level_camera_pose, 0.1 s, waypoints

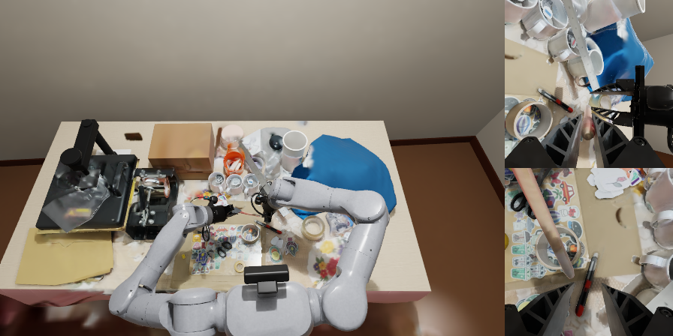R 34 1233 510, -28 96 6, 19 0 98, 27. L -70 1164 484, 73 60 34, 63 -78 4, 10. Camera 1391, -1 86 52, 100 1 0
R509808378472596506519500598027 L482791371573560534563422504010

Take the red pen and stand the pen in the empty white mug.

R505829380481598508544501590027 L452791376549580534584446505000
